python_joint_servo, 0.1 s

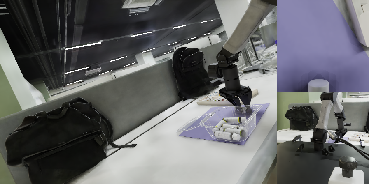R joints -11 116 79 -41 5 19, 371 -74 20, 19 -12 -97, -51 -86 1, 33. Camera 70 577 300, 86 -51 -6, -49 -79 -38
arm.servo_j([-0.196, 2.019, 1.383, -0.720, 0.084, 0.330])
arm.gripper.move(0.033)

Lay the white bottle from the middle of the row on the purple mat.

arm.servo_j([-0.193, 1.993, 1.441, -0.817, 0.081, 0.327])
